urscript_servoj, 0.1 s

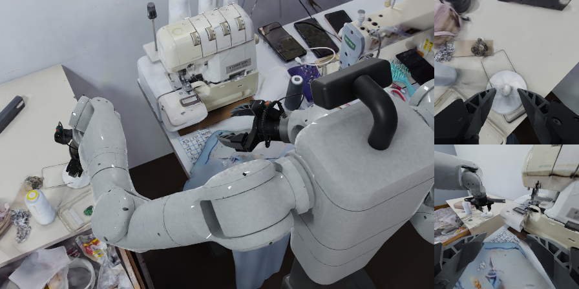R joints -109 -79 64 -129 -5 39 15, 361 54 121, 69 61 -40, 66 -75 0, 78. L joints 51 -50 -51 -62 -111 27 69, 518 422 -36, 24 28 -93, 76 -65 0, 42. Camera -357 428 1178, 52 -25 -81, -43 -90 0
servoj([-1.8993, -1.3845, 1.1101, -2.2589, -0.0892, 0.6828, 0.2535]) # right
rq_move(3) # right
servoj([0.8908, -0.8788, -0.8969, -1.0866, -1.9398, 0.4650, 1.2007]) # left
rq_move(119) # left

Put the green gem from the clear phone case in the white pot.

rq_move(0) # right
servoj([0.9359, -0.8207, -0.9310, -1.2251, -2.0004, 0.4455, 1.2826]) # left
rq_move(118) # left
